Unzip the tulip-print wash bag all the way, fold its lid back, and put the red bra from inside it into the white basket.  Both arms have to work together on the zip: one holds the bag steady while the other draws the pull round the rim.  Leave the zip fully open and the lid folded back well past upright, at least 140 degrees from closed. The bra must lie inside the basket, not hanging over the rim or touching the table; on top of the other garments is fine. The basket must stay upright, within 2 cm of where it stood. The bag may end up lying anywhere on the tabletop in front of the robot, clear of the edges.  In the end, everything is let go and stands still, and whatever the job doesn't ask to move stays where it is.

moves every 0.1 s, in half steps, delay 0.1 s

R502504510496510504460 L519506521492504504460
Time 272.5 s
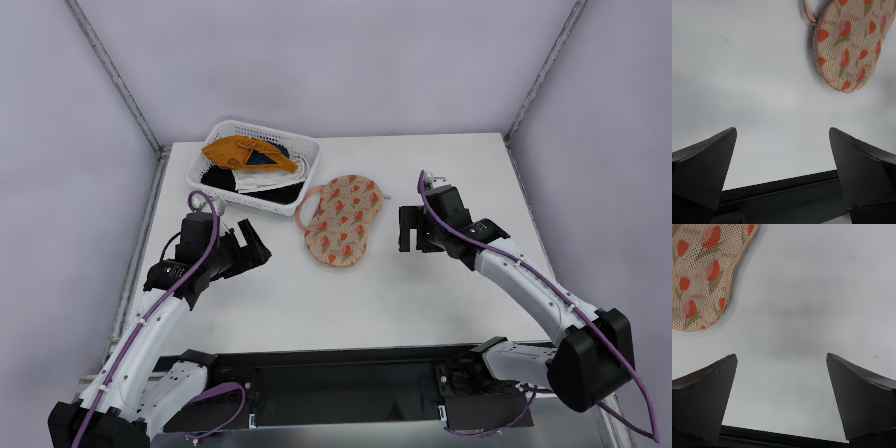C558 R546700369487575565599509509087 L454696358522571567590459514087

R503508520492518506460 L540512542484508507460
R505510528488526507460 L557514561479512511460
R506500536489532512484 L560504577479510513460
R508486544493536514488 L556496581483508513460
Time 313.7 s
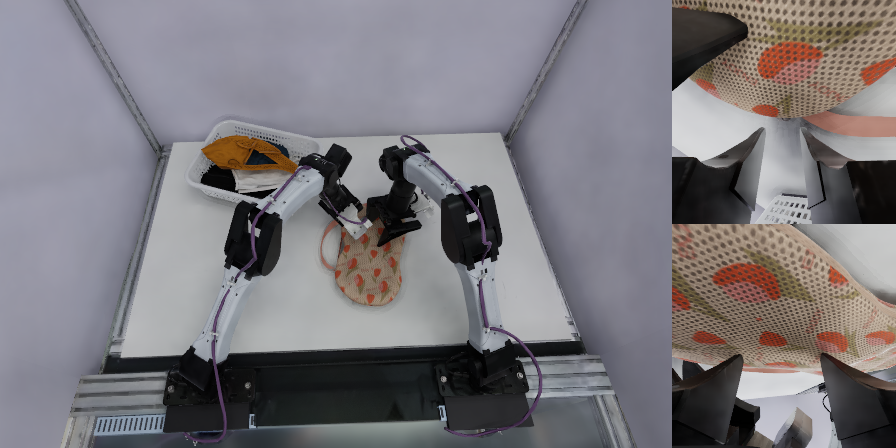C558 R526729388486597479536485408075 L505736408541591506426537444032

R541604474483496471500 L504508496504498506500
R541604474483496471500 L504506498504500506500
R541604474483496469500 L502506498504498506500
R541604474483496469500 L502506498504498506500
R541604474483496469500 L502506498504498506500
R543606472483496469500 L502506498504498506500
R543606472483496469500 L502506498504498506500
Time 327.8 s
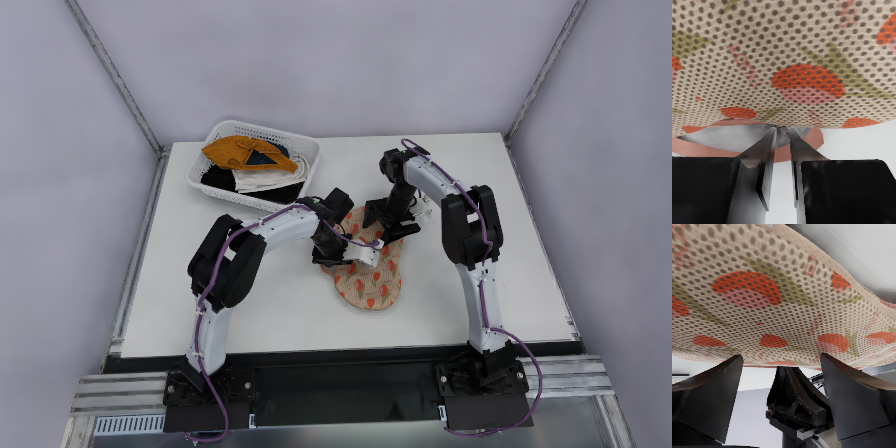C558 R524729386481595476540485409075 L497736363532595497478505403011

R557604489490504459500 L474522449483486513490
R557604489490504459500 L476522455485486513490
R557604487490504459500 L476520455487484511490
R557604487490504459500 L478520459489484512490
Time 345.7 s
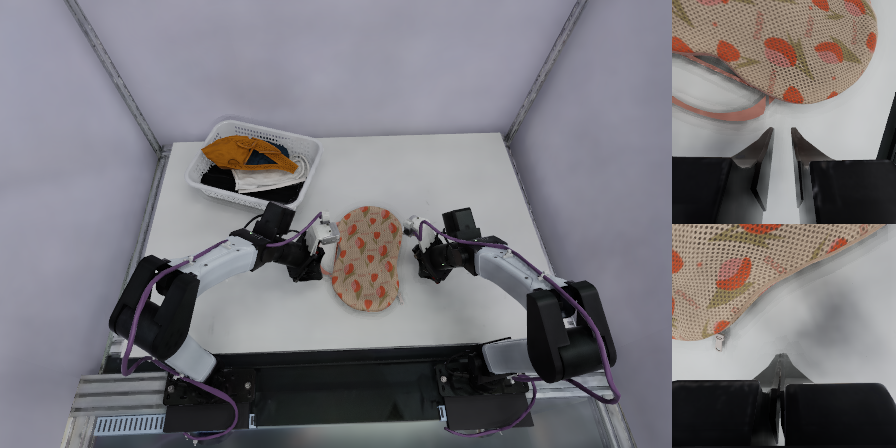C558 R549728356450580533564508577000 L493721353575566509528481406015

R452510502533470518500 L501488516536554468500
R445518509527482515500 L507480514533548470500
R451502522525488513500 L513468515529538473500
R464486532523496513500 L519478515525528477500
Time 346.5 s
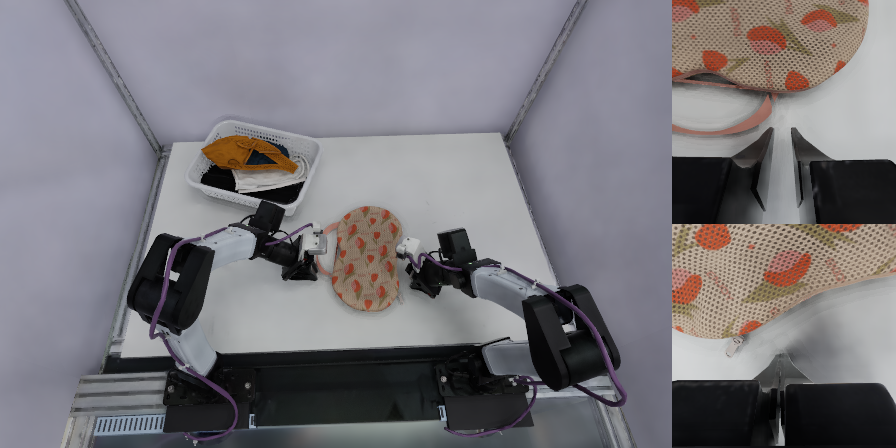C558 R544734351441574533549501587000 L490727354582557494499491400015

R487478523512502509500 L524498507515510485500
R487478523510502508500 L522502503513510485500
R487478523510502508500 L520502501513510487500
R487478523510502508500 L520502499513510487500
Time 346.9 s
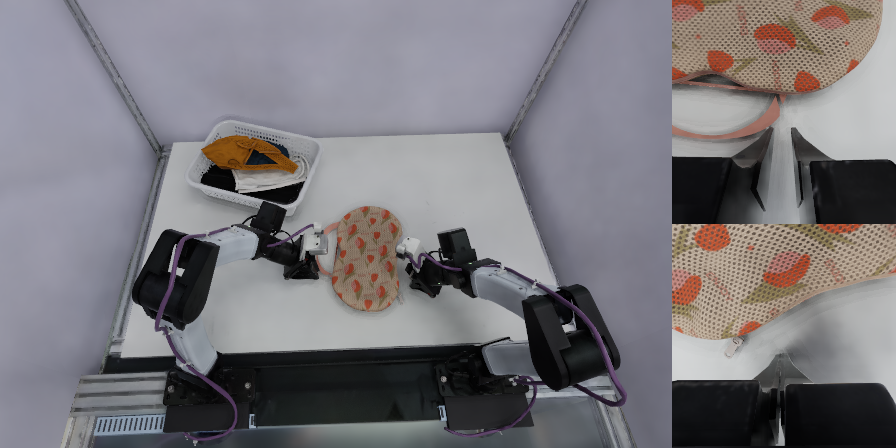C558 R544734351441574533549501587000 L491729355583556495499492400015

R487478523512502509500 L518496499513510487500
R487478523512502509500 L518490499513508487500
R487478521510502508500 L516488499513508487500
R487480517510502508500 L516486499511508486500
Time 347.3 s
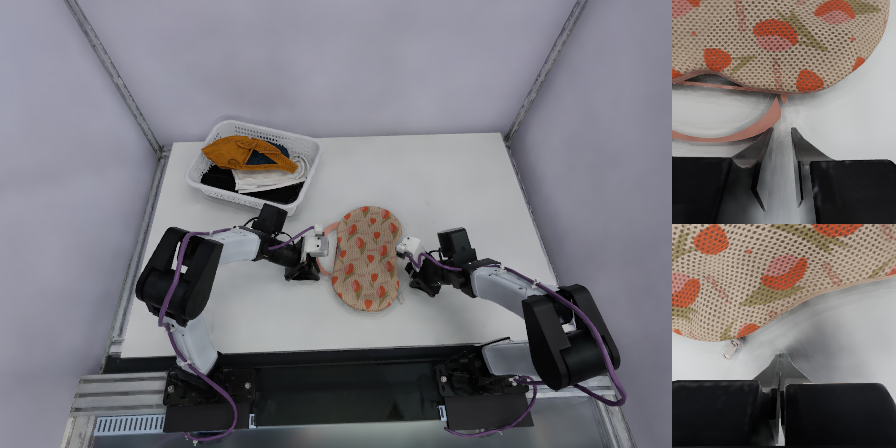C558 R544734352441573534550500587000 L491731355583556495499493400015

R489482518508500508500 L516484497511508486500
R489482518508500508500 L516484497509508488500
R489482516508500506500 L516484497509508488500
R487482515508500506500 L514484497509508488500
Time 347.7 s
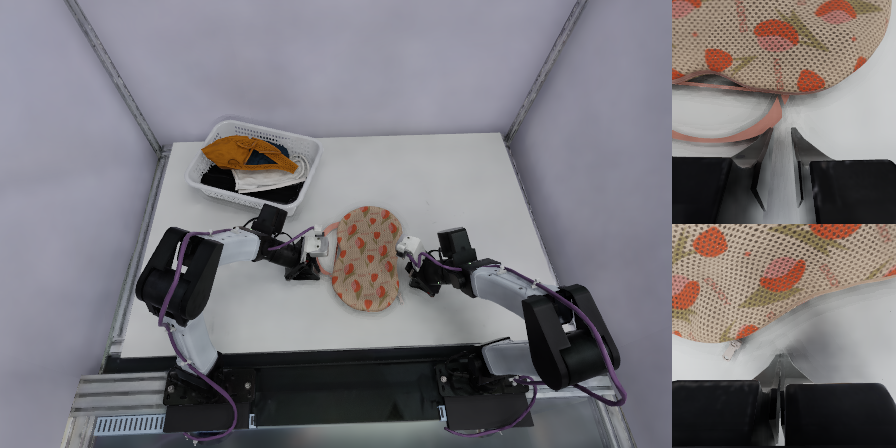C558 R543734352441573534550501587000 L491731356583555495499494400015

R489482516508500506500 L514484497509508488500
R489482516508500506500 L514484497509508488500
R489482516508500506500 L514484497509508488500
R489482516508500506500 L514484497509508488500
R489482516508500506500 L514486497509508488500
R489482516508500506500 L510488498508506490500
R491484514508500506500 L506490500506504494500
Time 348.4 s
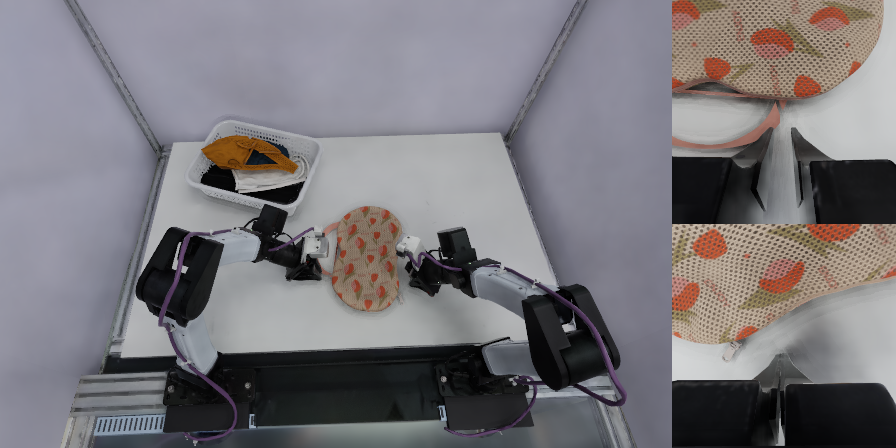C558 R543733353440572535550500586000 L493730355585552494496495400015

R492486510506500506500 L504492502504502496500
R494486508504500504500 L502492502
R494488506 L502492502
R496490506 L502494502
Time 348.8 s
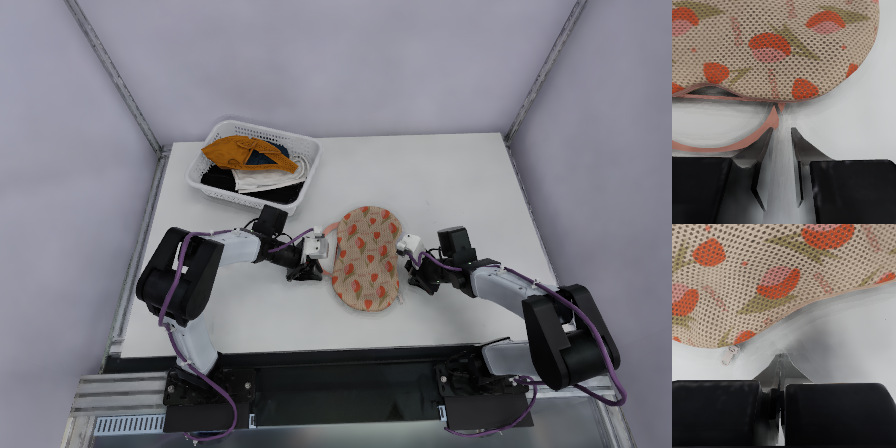C558 R543733353440571536551500586000 L493730355585552494495496400015

R496490506 L502494502
R496490506 L502494502
R496490506 L502494502
R496490506 L502494502
R496490506 L502494502
R496490506 L500494502
R496490506 L500496500
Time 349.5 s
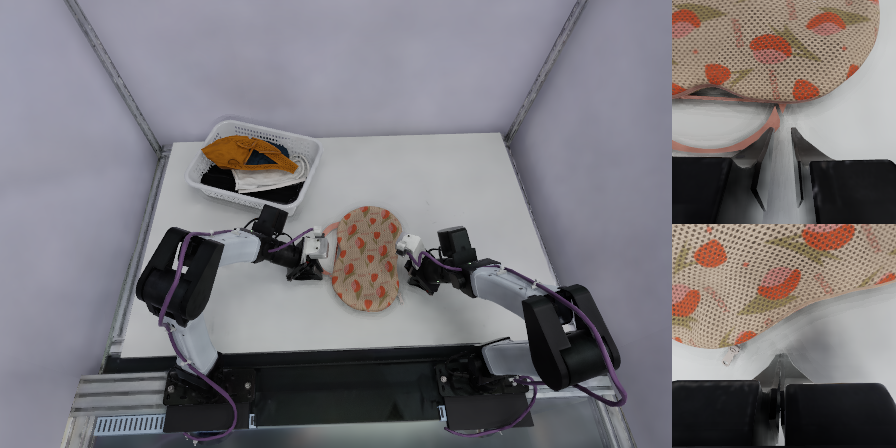C558 R542732353439571536551500586000 L493729355586551494495497400015

R498492506 L500496500
R498494506 L500496500
R498494504 L500496500
R486498505 L516496499502500500485
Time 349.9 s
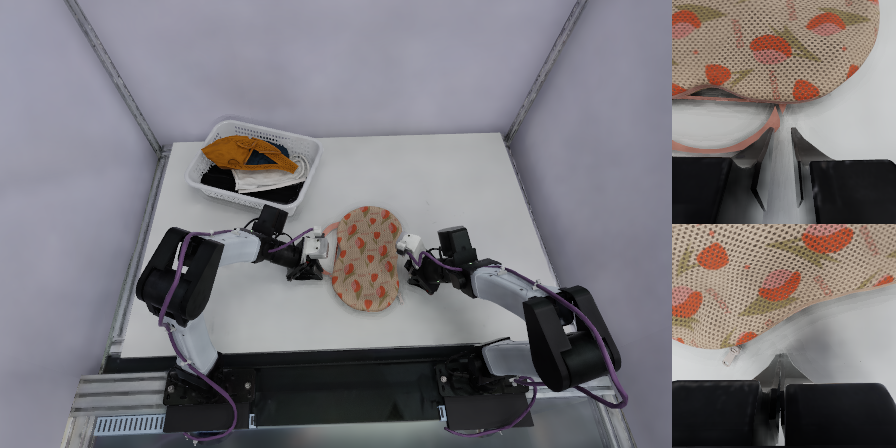C558 R542732353439571536551500586000 L493729355586551494495497400015

R474500507 L530498497502500500485
R464502508 L542500498502500500492
R465508510 L544504500
R481510513502506498500 L542508506498494504500
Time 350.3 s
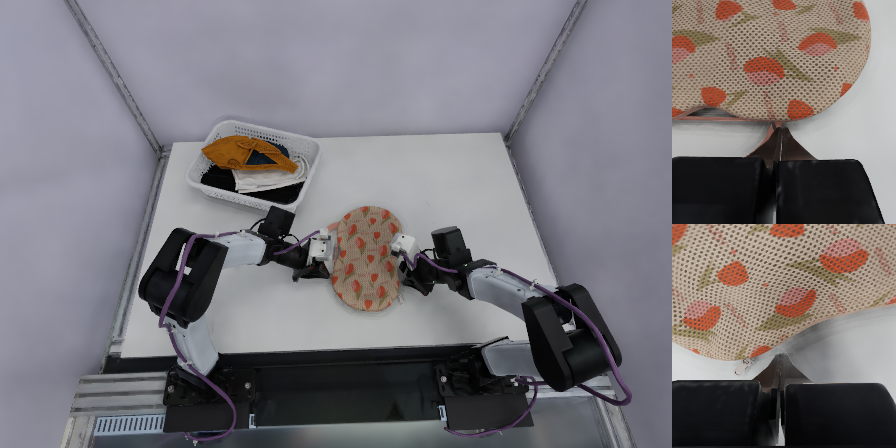C558 R537732352436569534547501588000 L499728353587549491490499400000

R495506518504508496500 L542514510498492506500
R501502518504508498500 L533512512498492506500
R499500514504504498500 L531504511502494502500
R495500512 L527482515504496498500
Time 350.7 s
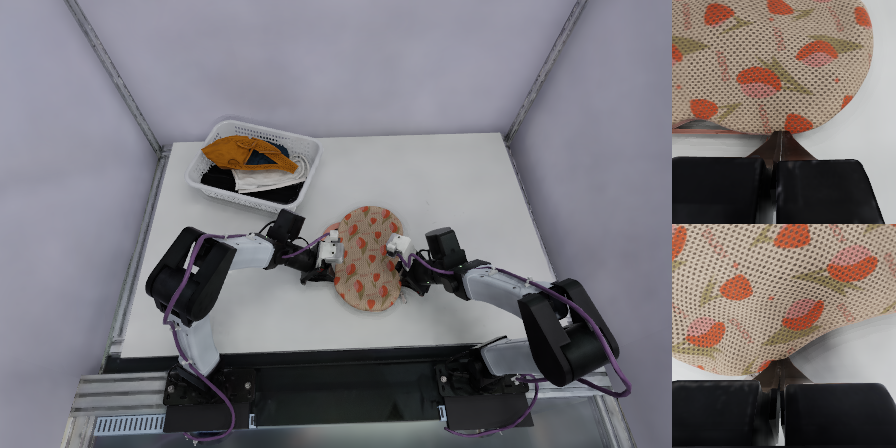C558 R537733353439571535550500586000 L502731352585552491493495400000

R493498512 L525466517506498496500
R494498510 L525456517508498496500
R494498510 L527444517508498496500
R492498510 L527444517508500496500
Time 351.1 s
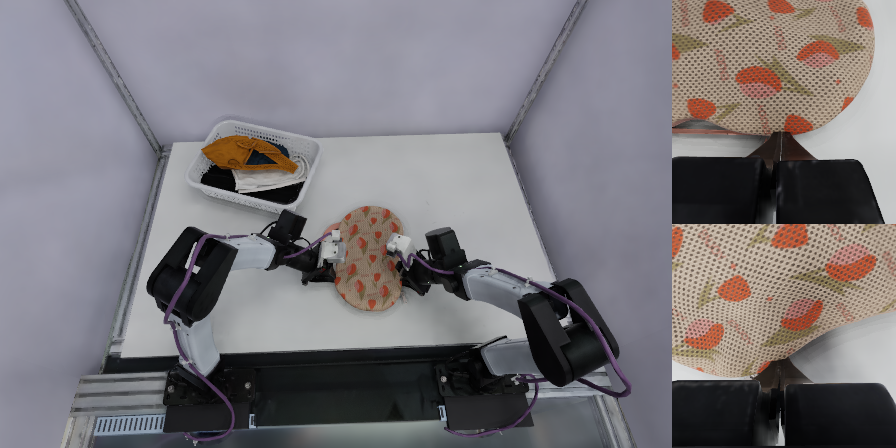C558 R537733353439571536551500586000 L502731352585553492494494400000

R492498510 L527438517508500494500
R492498510 L527436517508500494500
R492498510 L527436517510500492500
R492498510 L527440517510502492500
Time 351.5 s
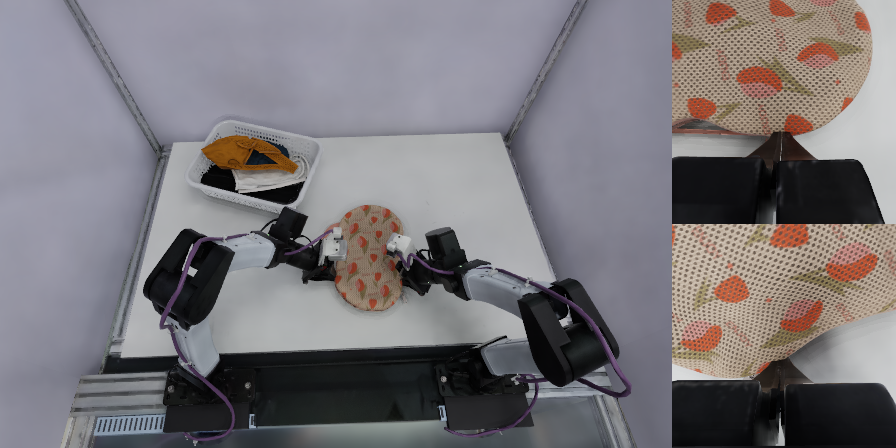C558 R537733353440571536551499586000 L503728352584554492495493400000

R490496508 L527442517510502492500
R490496508 L527442517510502494500
R490496508 L527440517510502492500
R490496508 L527438517510502492500
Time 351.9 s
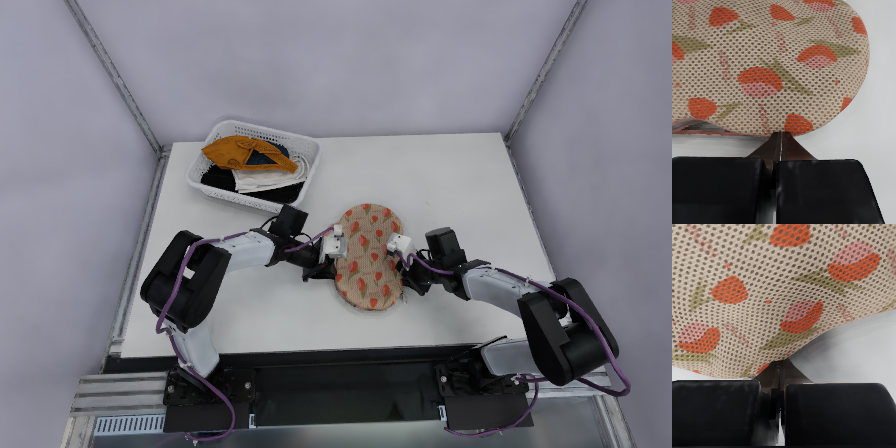C558 R537733353440571536551499586000 L503726352584554492495493400000

R490496508 L525442517510502492500
R490496508 L525448515510502492500
R490496508 L525454515510502492500
R490496508 L525456515510502492500
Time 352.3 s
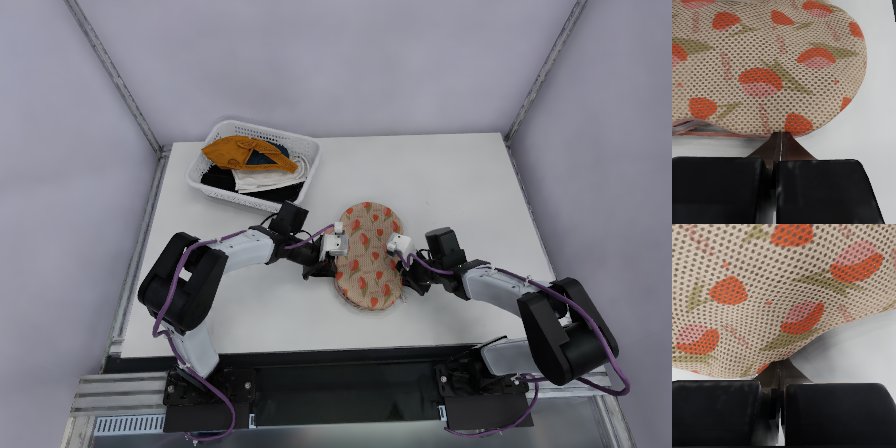C558 R537733354440571537551499586000 L503724352584554492495493400000

R492494506 L523458515510500492500
R492494506 L523458515510500492500
R492494506 L523458515510502492500
R490494506 L523460515510502492500
R492494506 L523460515510502492500
